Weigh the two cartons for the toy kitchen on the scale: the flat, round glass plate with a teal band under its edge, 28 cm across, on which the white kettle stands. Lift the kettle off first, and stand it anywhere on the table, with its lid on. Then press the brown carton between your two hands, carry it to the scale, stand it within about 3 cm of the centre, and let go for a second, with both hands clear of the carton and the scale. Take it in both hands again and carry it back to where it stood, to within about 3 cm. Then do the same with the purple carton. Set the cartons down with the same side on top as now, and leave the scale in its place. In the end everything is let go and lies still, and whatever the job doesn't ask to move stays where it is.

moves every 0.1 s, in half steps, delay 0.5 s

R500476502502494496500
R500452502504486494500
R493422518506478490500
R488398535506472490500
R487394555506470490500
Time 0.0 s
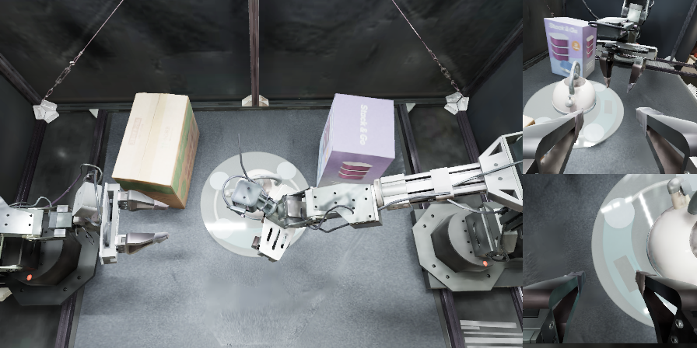C566 R502688297457590502468487406053 L458666298595529512484514598053

R491400566506470490500
R490414572507470488500
R492430576507470486500
R492456580507470486500
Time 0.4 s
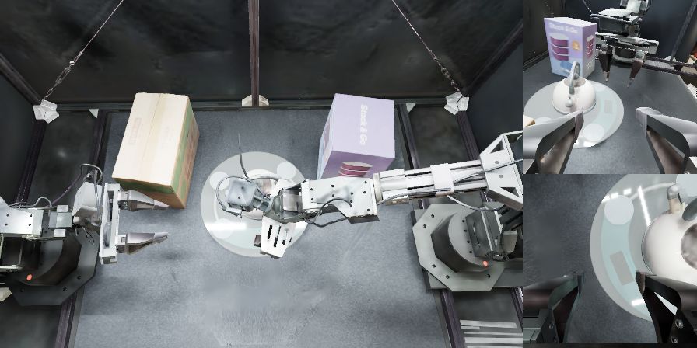C566 R503683298464593502479494402053 L458666298595529512484514598053

R494474582505472488500
R493486556502482492500
R494510536500488494500
R493526522498488494500
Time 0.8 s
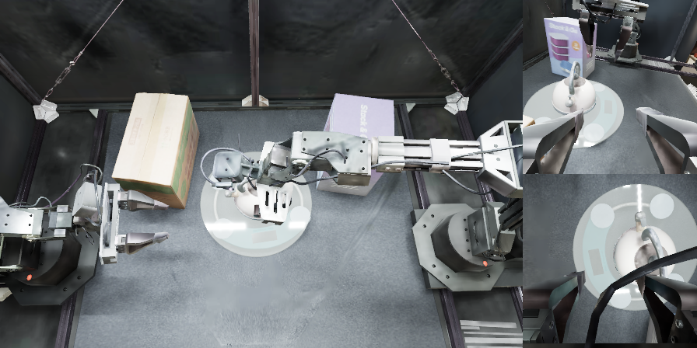C566 R502668311473596500499500400053 L458666298595529512484514598053

R493532518498488494500
R493520514498494498500
R492514508
R492514500
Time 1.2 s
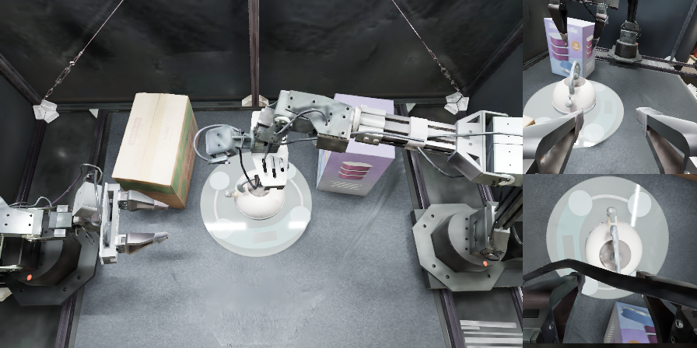C566 R502666324482598500515503401053 L458666298595529512484514598053

R492516498
R496516496
R498514496
R498512496
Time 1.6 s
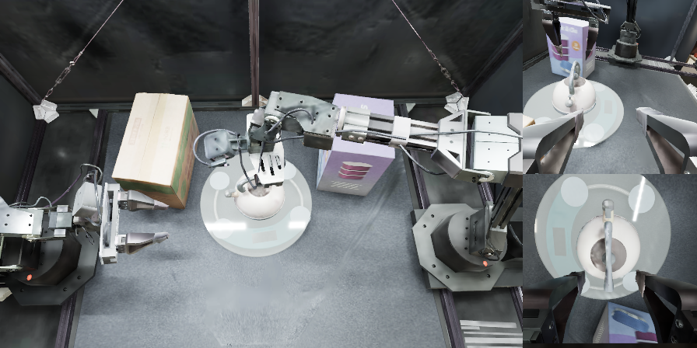C566 R502672327487599499521501402053 L458666298595529512484514598053

R498512496
R498512496
R498506498
R498502496
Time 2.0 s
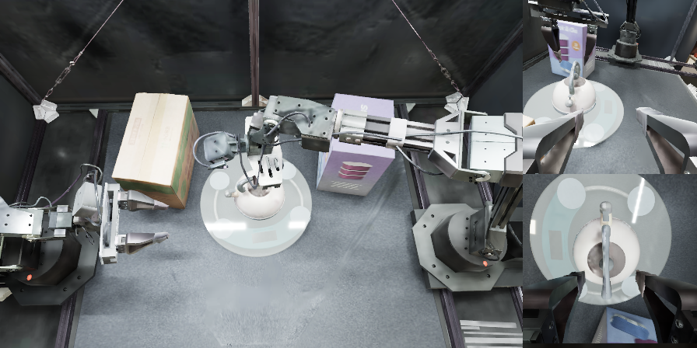C566 R501676327486599499521502402053 L458666298595529512484514598053

R498498496
R498496496
R498496496
R498496496
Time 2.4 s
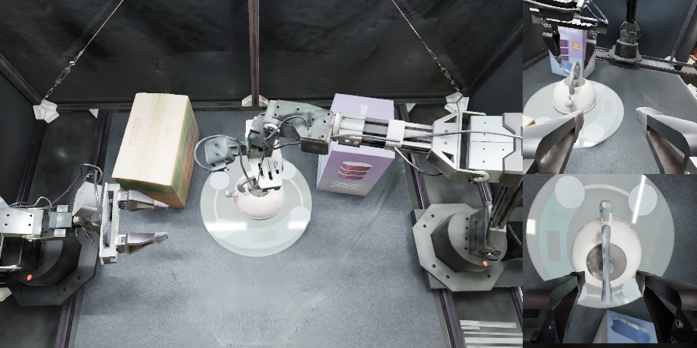C566 R502678327486599499521502402053 L458666298595529512484514598053

R498496498
R498496498
R498496500
R498496500
R498496500
hold
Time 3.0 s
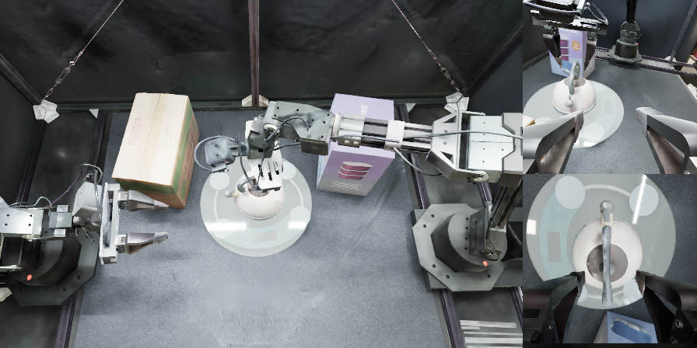C566 R501679327485599498521501402053 L458666298595529512484514598053

hold
R500496500500500500460
R500496500500500500460
R498496500500500500460
R498496500500498500479
R498498500500500502493
R498498502502500502493
R498500500500500500493
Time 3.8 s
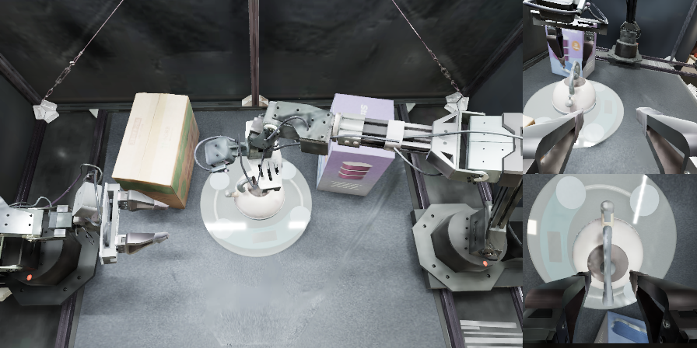C566 R501679327485599498521501402030 L458666298595529512484514598053

hold
hold
hold
hold
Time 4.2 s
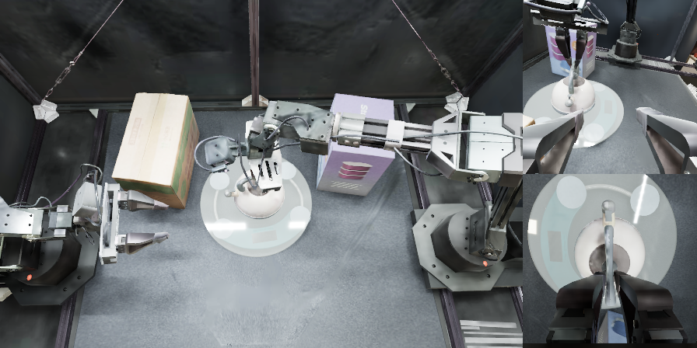C566 R501679327485599498521501402007 L458666298595529512484514598053

R500484500
R502472500
R521458483
R538446470
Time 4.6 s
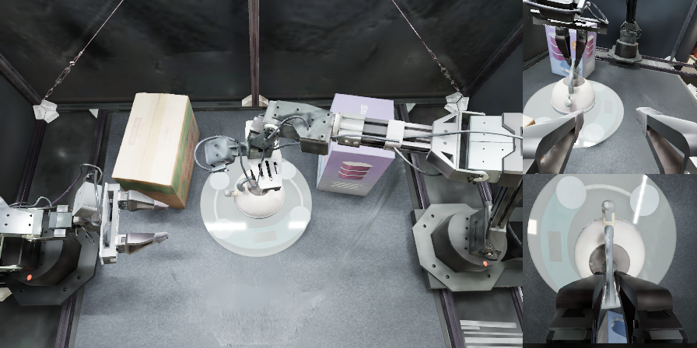C566 R501678327485599498521501402007 L458666298595529512484514598053

R554456455
R565480443
R569496439
R554500455
R554502457
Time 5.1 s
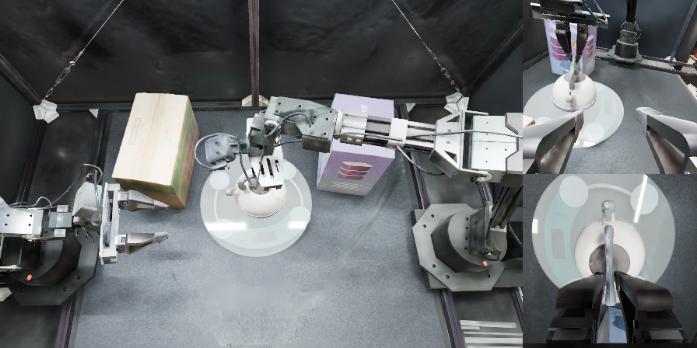C566 R503674326486599498521501402007 L458666298595529512484514598053

R560504451
R569506445
R552506456
R554508457
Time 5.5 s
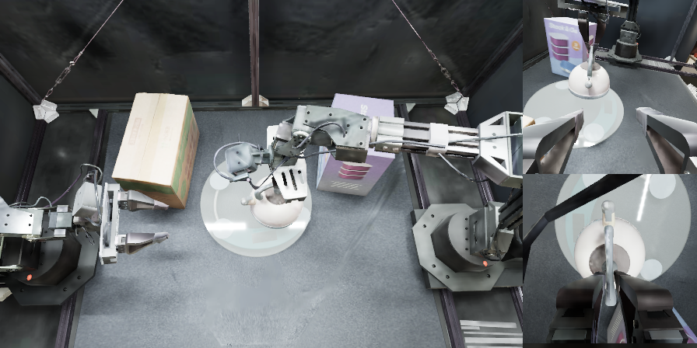C566 R513670317485599498521501402007 L458666298595529512484514598053

R562512455
R569510445
R552510456
R554512459
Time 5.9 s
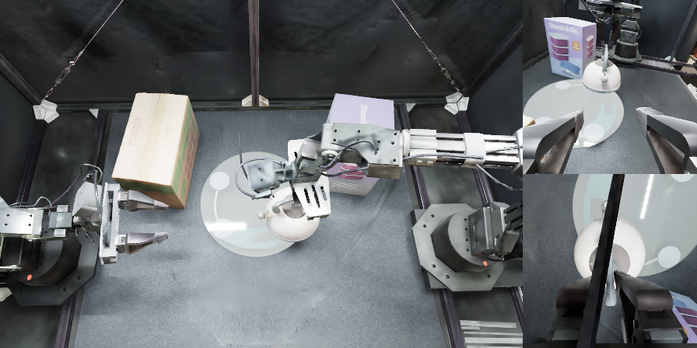C566 R522670310484599498521501402007 L458666298595529512484514598053

R562514455
R569512447
R554514459
R550530462
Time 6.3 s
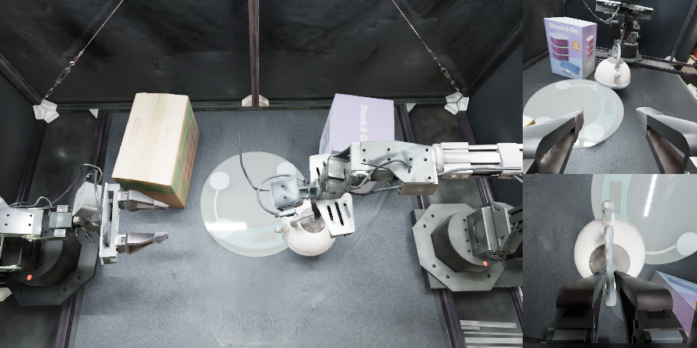C566 R531670302484599497521501402007 L458666298595529512484514598053

R552542466
R552546464
R542540470
R527542483
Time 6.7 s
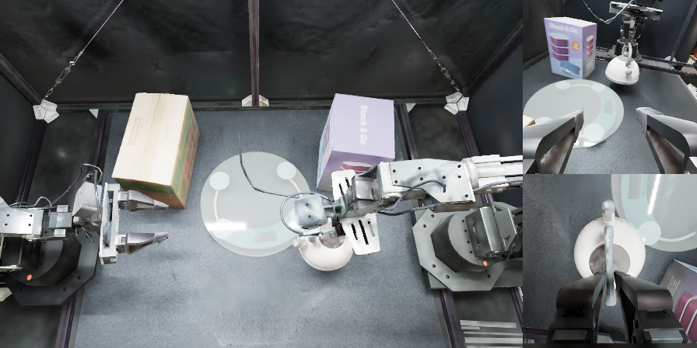C566 R541670294483599497521501402007 L458666298595529512484514598053

R516544495
R512544501
R510540500
R510540500502498494493
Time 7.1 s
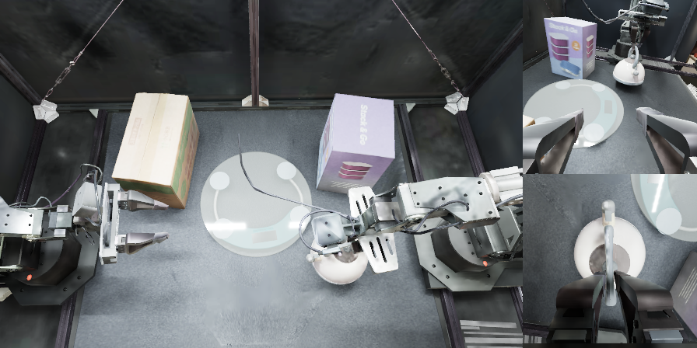C566 R548674288483599497521500402007 L458666298595529512484514598053

R510538500502498494493
R510536500502498494493
R510536500502498492493
R510534500502498492493
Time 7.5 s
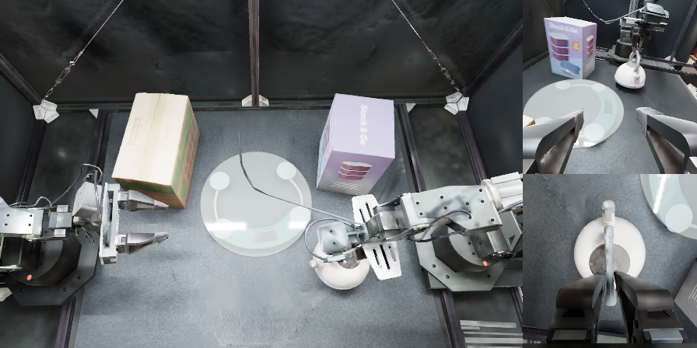C566 R550679286482598496521500402007 L458666298595529512484514598053

R510528500502500494493
R510522500502500494493
R512520499502498494493
R512520501502498492493
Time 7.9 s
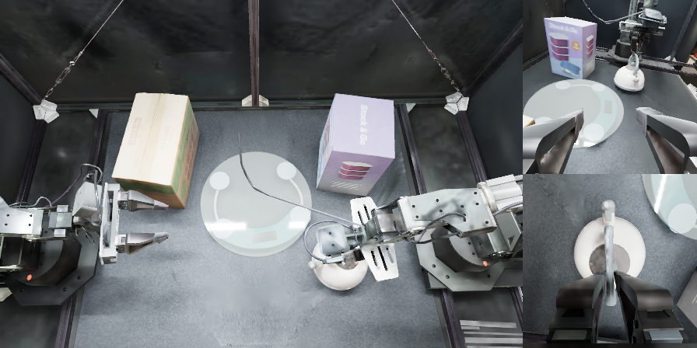C566 R550682286482598496521500402007 L458666298595529512484514598053

R512520499502498492493
R508514500
R506508500
R502504500
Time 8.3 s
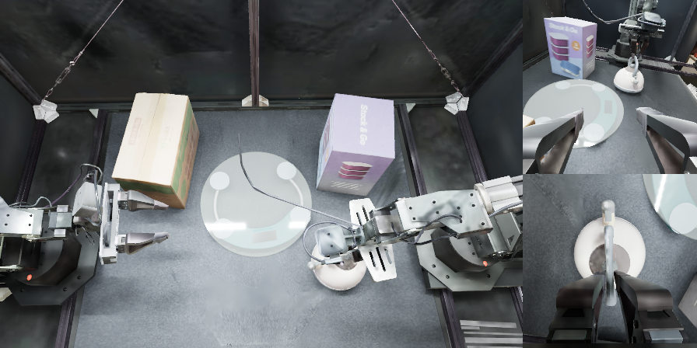C566 R549683286482598497521501402007 L458666298595529512484514598053

hold
hold
hold
R500500500500500500515 L499494512502496504500
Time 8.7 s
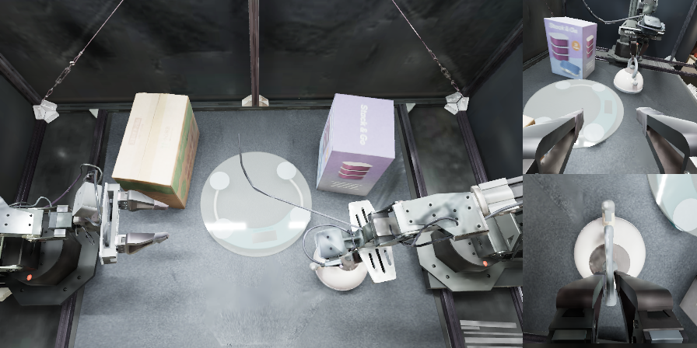C566 R550685286484599497522501402007 L458666298595529512484514598053

R500500500500500500515 L499490524504492510500
R500498500500500500512 L498478534503488516500
L498468538503486520500
R500488500 L494464538503488522500
R500478500 L488466539501488524500
R488448505500502504500 L484464541499492524500
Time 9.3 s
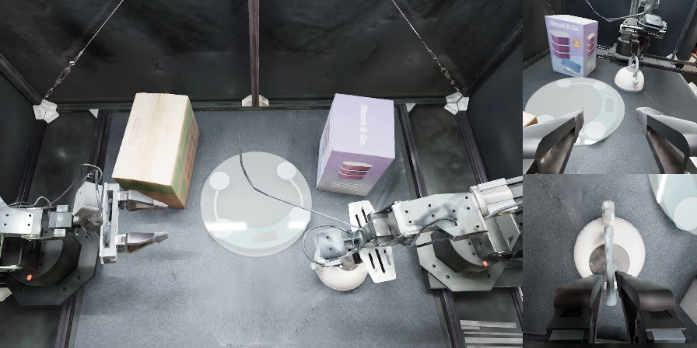C566 R551686286485599498522501402014 L458667299594531513482513597053

R476424509500502508500 L482466543495494526500
R478436509500502508500 L491470530493494514500
R459452522499504512500 L491474526493498512500
R440462537499506514500 L489478527495502514500
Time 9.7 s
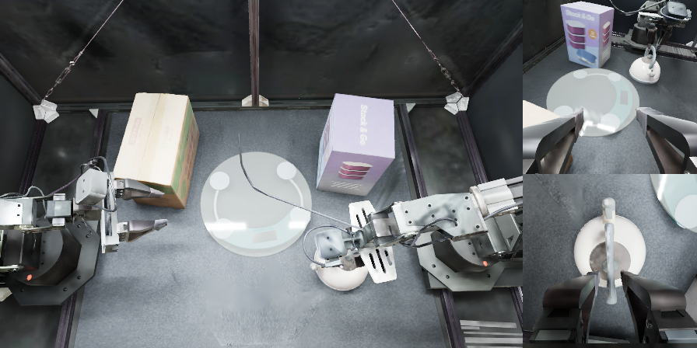C566 R552686286486599498522501402021 L456664305587544520473509596053

R424462544499508518500 L482478539493498516500
R442472535499508514500 L489480527496498508500
R442478535499506514500 L487480527496502508500
R432480541499506514500 L480482533495504512500
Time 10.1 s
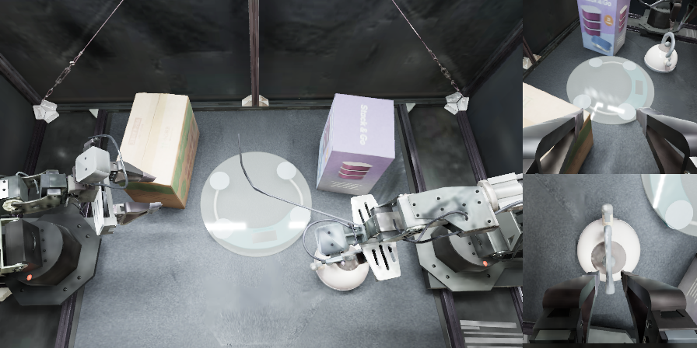C566 R550677287485599498522501402021 L452661312579557523469506595053

R422478548499508518500 L472482545493502514500
R440482537499506514500 L482484533494502508500
R440484537499506514500 L481484529494504506500
R432486543501506516500 L476484533494506506500
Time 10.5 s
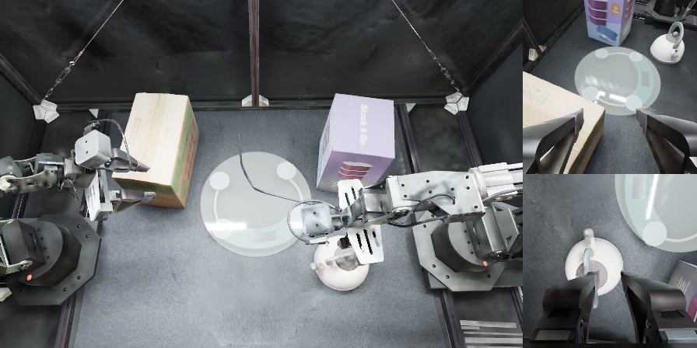C566 R540673293478598499518503402021 L449660316574564521469505595053

R423486552501508518500 L468484540492506506500
R442486543501506514500 L478484531494504504500
R442486543499506514500 L479486529494504502500
R432486547499506516500 L475486529494508502500
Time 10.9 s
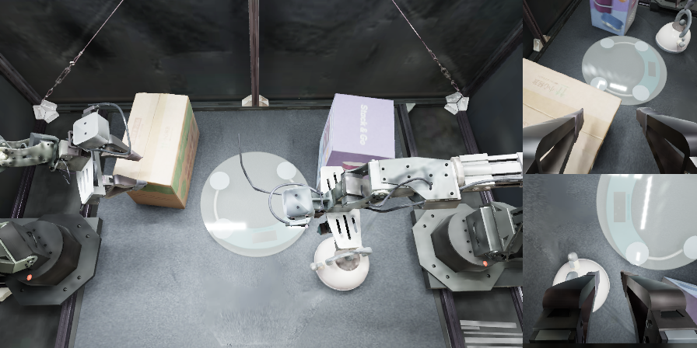C566 R530672299472596499515503401021 L444659322569571517470506595053

R423486554499506520500 L466488538494508502500
R444486543501506516500 L476486531496504500500
R444486543501506516500 L477488529496506498500
R434488549501506518500 L473490529494510498500
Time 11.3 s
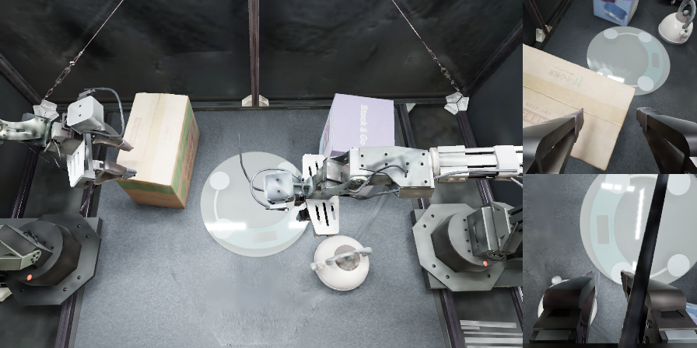C566 R520672305466594500512505401021 L439659327566575511473509596053

R425488558501508520500 L464492536492508498500
R446486549501506516500 L475490529496504498500
R444484545501506516500 L477494527496508498500
R435484551501506518500 L474498531496512496500
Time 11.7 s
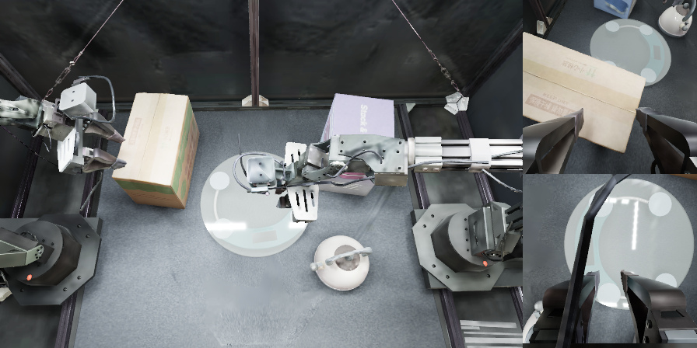C566 R510673312460592501509505401021 L433659332564576506476513596053

R427484559501508522500 L466504536494512496500
R446482549501506518500 L477498529496506496500
R446482549501506518500 L481502527496508496500
R437482555503506520500 L481510529496514494500
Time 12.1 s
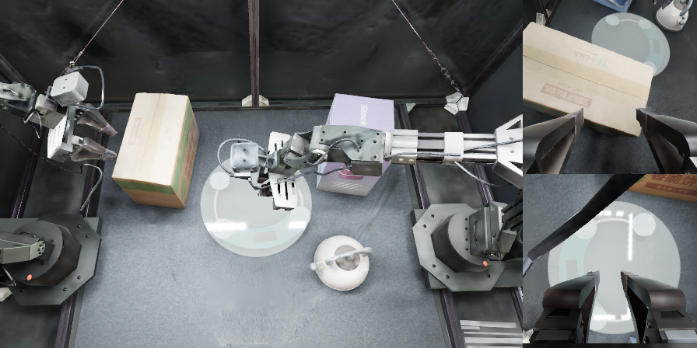C566 R501674319454589502506506400021 L427660337564577499480517597053

R427482563503508522500 L476518533494516494500
R447478551501508518500 L483510525496510494500
R447478551501508518500 L493514524496510494500
R439476555503508522500 L499522526496512492500
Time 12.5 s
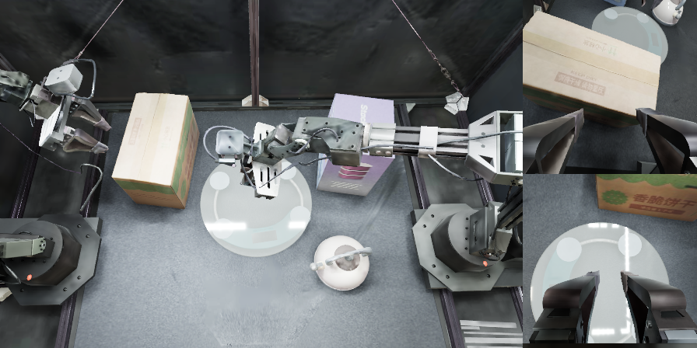C566 R491676325448585503503506400021 L422663342564576492486522597053

R437480557503508522500 L501526526496512490500
R447478551503506518500 L503518522498510492500
R456474546503506518500 L507512518498508492500
R462472542503506516500 L509508514500506492500
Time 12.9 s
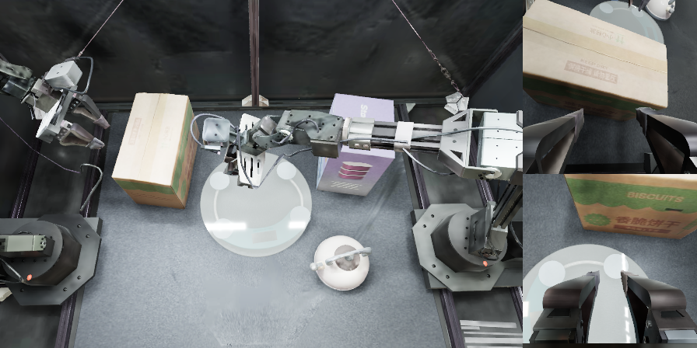C566 R481677333441581505499506400021 L418667346565574484493527596053

R468470536503504516500 L511506511502506492500
R472468533503504514500 L511502511502506494500
R476468531503504512500 L512500509502504496500
R479466527503504512500 L512498509502504496500
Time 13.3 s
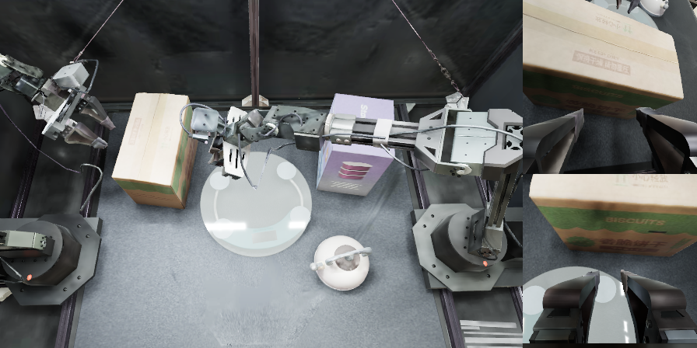C566 R472679339436576507496506400021 L418673349567571476500531595053

R481466527503504512500 L512496507504506494500
R481466527503504512500 L512496507504506494500
R483464529503504512500 L512496507504506494500
R487464527504504510500 L512492507504504496500
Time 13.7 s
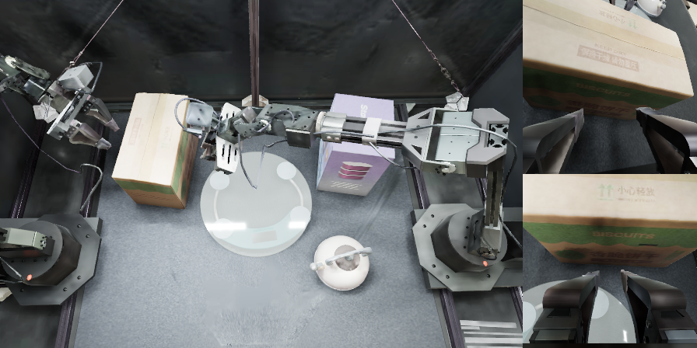C566 R468680343432573508494506400021 L419677350568569473503533594053

R491464522502502508500 L512490505504504496500
R493462518502502508500 L510488504504504496500
R495464516502502508500 L510486504504504496500
R495464516504502508500 L510486504504502496500
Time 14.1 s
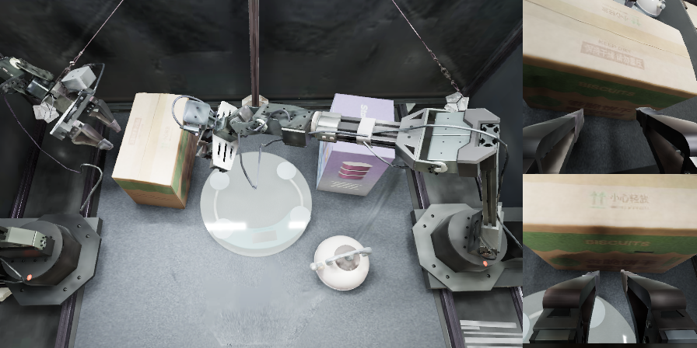C566 R465681345431571509493506400021 L419679351568568472505534594053

R495466516504502508500 L510484502504502496500
R497468514504502506500 L506488502
R498472510 L504490502
R498474504 L502494500
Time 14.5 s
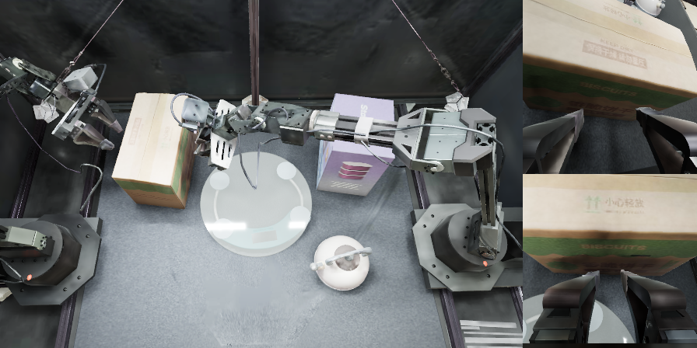C566 R464681345430571509493506400021 L419679351568567471505535594053

R498480500 L500496500
R500488500
R500494500
hold
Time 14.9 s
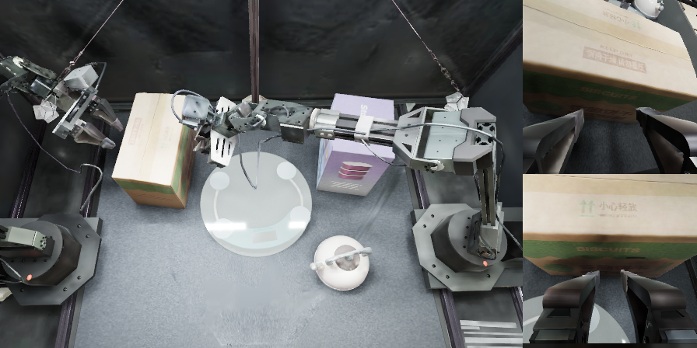C566 R464679347429570511492507401021 L420678351569567472506534594053

hold
hold
hold
hold
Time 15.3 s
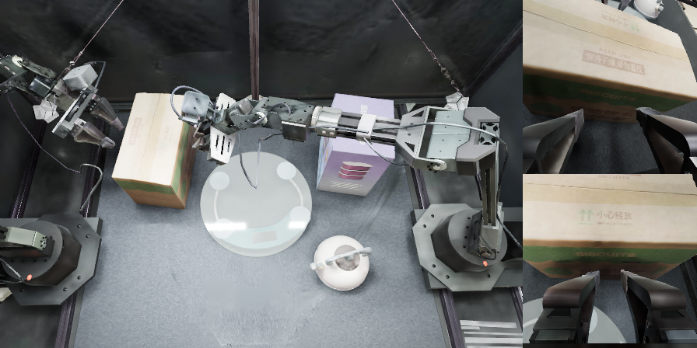C566 R464677348428568511492508401021 L421678351569567472507533594053

hold
R494504500 L506504498
R490508500 L510508496
R486512501 L514510495
R486522501 L514512491
R486534499 L515516489
R488536499 L515514487
R492534498 L509512488
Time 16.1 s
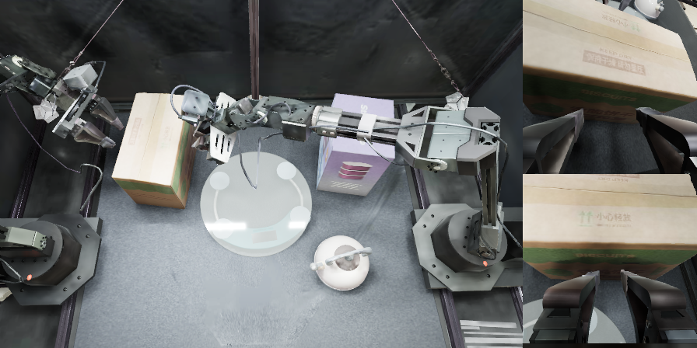C566 R463676348428568512491508401021 L421678352569567473506532594053

R494530496 L505510488
R496528496 L502508490
R498528496 L502508490
R498526496 L502508490
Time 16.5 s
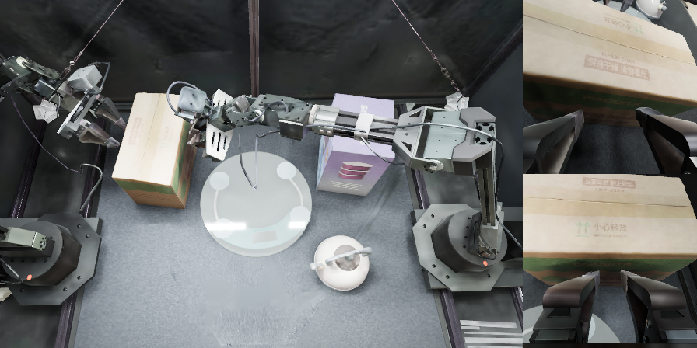C566 R461675349427567512491508401021 L423679352569567473506531595053

R498526496 L502508490
R498520496 L500506492
R498512496 L502504496
R498504496
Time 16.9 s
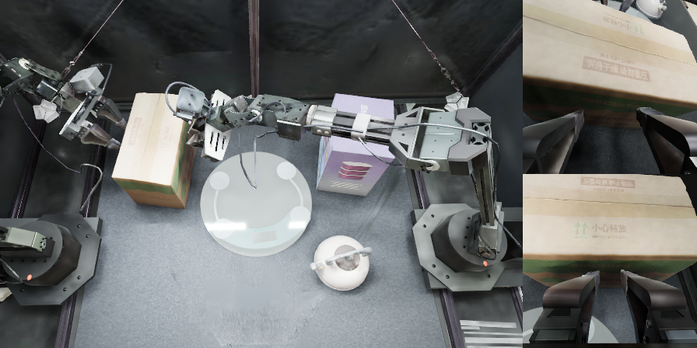C566 R461675349427567512491508401021 L423679351569567473506531595053

R498502496
R498502496
hold
hold
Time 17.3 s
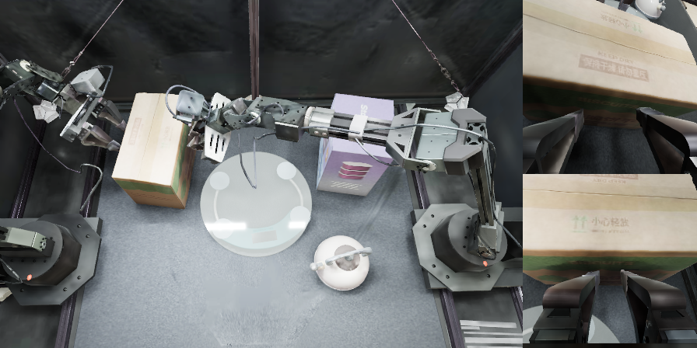C566 R461678349428568512491508401021 L424680351569567473506532595053

hold
hold
hold
hold
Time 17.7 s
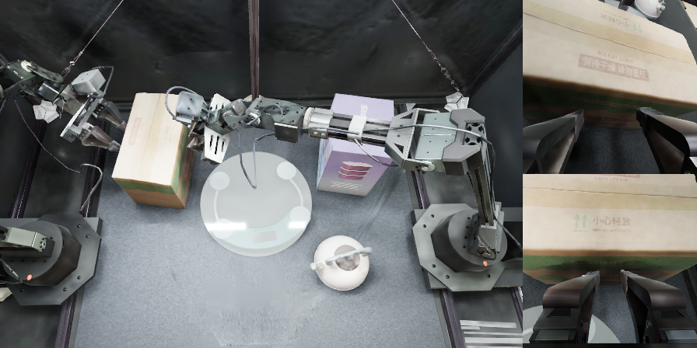C566 R460679349428568512491508401021 L424680350569567472507532594053

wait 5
R484500491500498500500 L520498495500504500500
R467494482500496502500 L543496490500508498500
R463488470500496504500 L557490485500510492500
R466476462502494508500 L563482481499510488500
R470472462502494510500 L561482483499508488500
R470470462502494510500 L557480485501508488500
R470440464503494514500 L559468485501508486500
R472410465503494518500 L561454485501508486500
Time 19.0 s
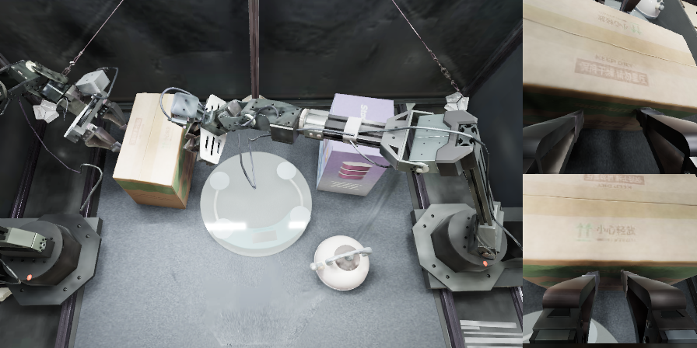C566 R458679348428568511492507401021 L426680350568567471508533594053

R472390465505496522500 L563444485503508484500
R486380459503496520500 L573418482503510482500
R498368452503496520500 L581394480505512480500
R498376452503494518500 L579400480507512480500
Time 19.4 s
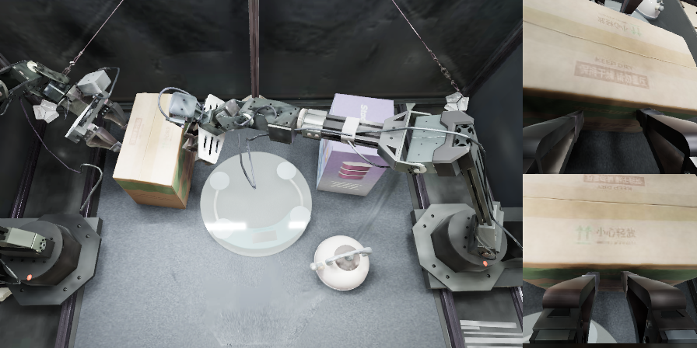C566 R458679348428569511492507401021 L427680350569567471508533594053

R523372443503496516500 L604390467507512478500
R545368430501496512500 L628374454505512476500
R531384435503494514500 L610394459507514478500
R527406435503494514500 L608416455507514478500
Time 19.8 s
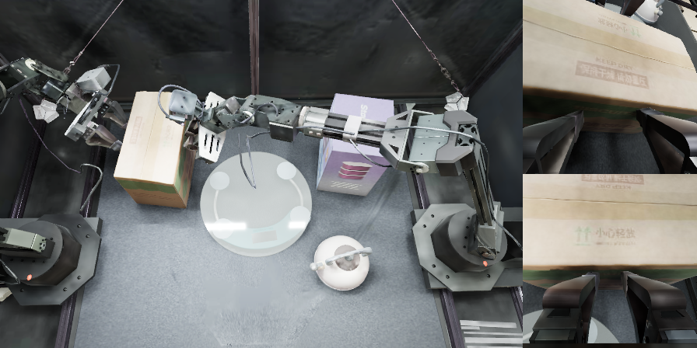C566 R459675348429569511492507401021 L428676349569566471506535594053

R535428434501496512500 L615430452505512478500
R545434434502496510500 L627430448505512478500
R527438441501496512500 L606434453505512478500
R527446443503496514500 L607446451503510480500
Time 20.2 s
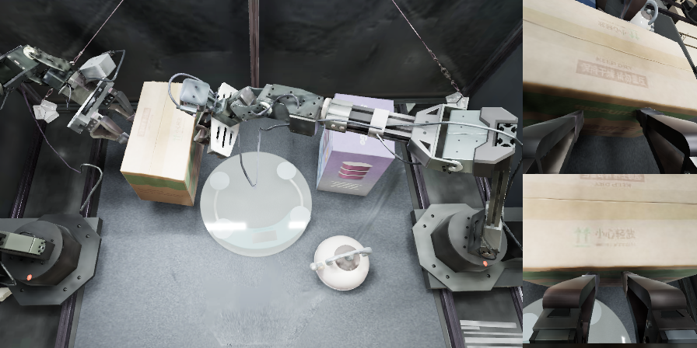C566 R467665345430570512491507401021 L436665347570565471507535594053

R535456442503496512500 L615454444501510480500
R543460442503496512500 L623460436501510482500
R525458449503494514500 L605462441499510482500
R525462447503494512500 L605466439499508482500
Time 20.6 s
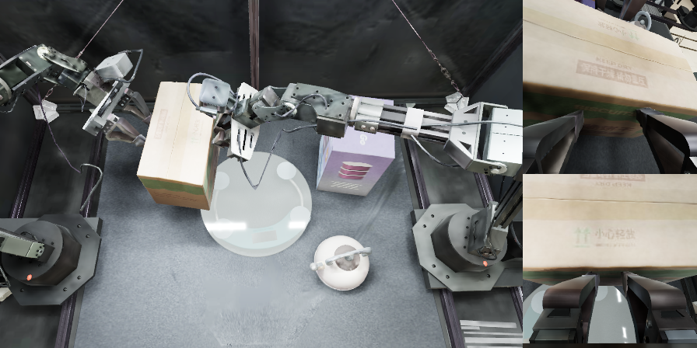C566 R478660341432572512490507401021 L447661343571564470508535593053

R535468448503496512500 L613470433497508482500
R545472442502496510500 L622472426497508484500
R523466449501494512500 L599468435497508484500
R522470451503494512500 L599470435499508484500
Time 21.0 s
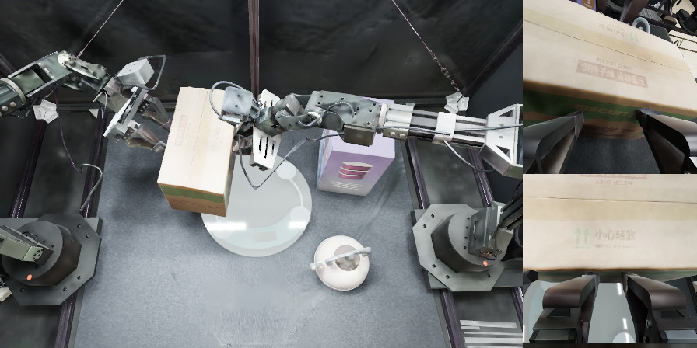C566 R489660336434574512489507401021 L458660339571564471509534594053

R530478451504494510500 L607470433499506482500
R541484446502494508500 L618472426499506484500
R518478457503494512500 L595464437499506484500
R508490464503494512500 L581482442499506486500
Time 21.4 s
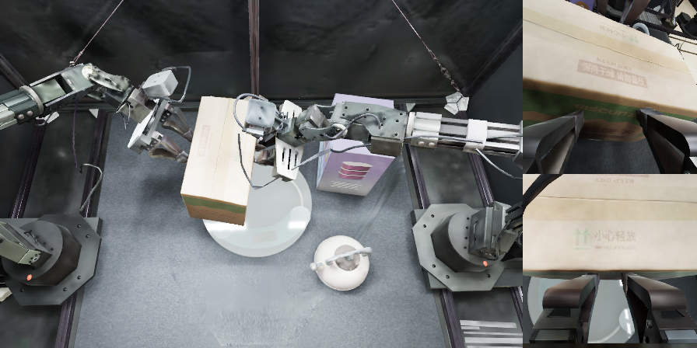C566 R500663331436576512489507401021 L469662334572563471508534594053

R503504470503496512500 L575500444497506488500
R495514474504496510500 L567504449499504488500
R483512477504496510500 L554500453499506488500
R479508483502496510500 L544494460498506490500
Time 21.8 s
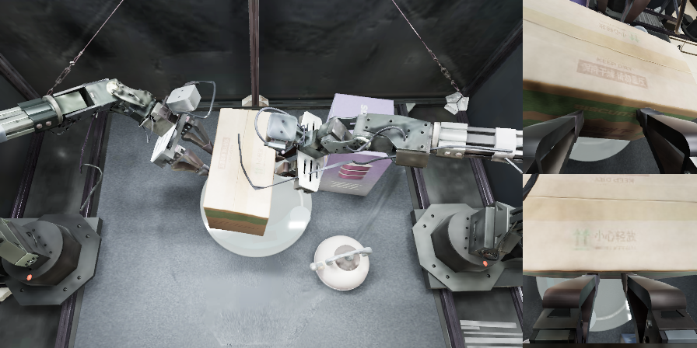C566 R510665326439579511490507401021 L479665328572563471508534594053

R479510483502496506500 L538494462500508492500
R499512486500498502500 L515490481502506494500
R514514491498498498500 L494492500504502496500
R526514493498500496500 L479492513506500498500
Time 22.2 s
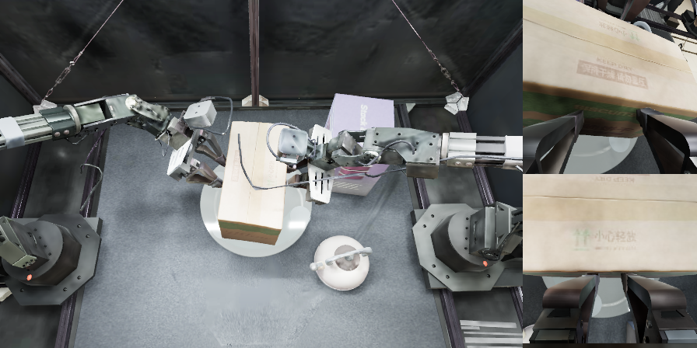C566 R515671323441580511491507401021 L484671325571564471508534594053

R534516496498500494500 L471494523506498500500
R534502498 L469488525506496500500
R528492501 L473482521
R524490503500500498500 L477480513
